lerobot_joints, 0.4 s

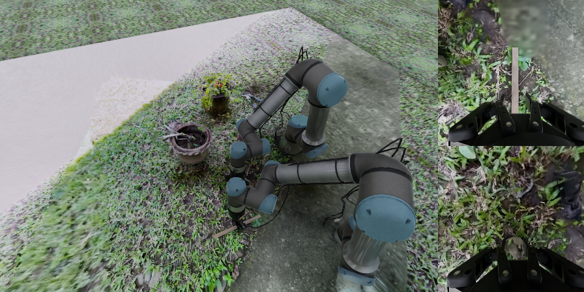R joints 99 -77 126 -139 -84 -46, 420 -73 31, -2 11 -99, -82 57 8, 44. L joints 52 -74 115 -124 -84 -50, 477 138 58, -4 16 -99, -20 97 17, 54. Camera 645 492 1130, -13 -62 -78, -98 21 0
{"right_j1.pos": 99.3, "right_j2.pos": -76.8, "right_j3.pos": 126.1, "right_j4.pos": -139.2, "right_j5.pos": -84.1, "right_j6.pos": -45.6, "right_grip.pos": 50, "left_j1.pos": 52.3, "left_j2.pos": -73.8, "left_j3.pos": 114.9, "left_j4.pos": -123.7, "left_j5.pos": -84.0, "left_j6.pos": -49.9, "left_grip.pos": 61}

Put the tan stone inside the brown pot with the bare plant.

{"right_j1.pos": 99.3, "right_j2.pos": -79.8, "right_j3.pos": 124.7, "right_j4.pos": -134.7, "right_j5.pos": -84.1, "right_j6.pos": -45.6, "right_grip.pos": 5, "left_j1.pos": 52.2, "left_j2.pos": -76.4, "left_j3.pos": 113.0, "left_j4.pos": -119.1, "left_j5.pos": -84.0, "left_j6.pos": -50.0, "left_grip.pos": 61}
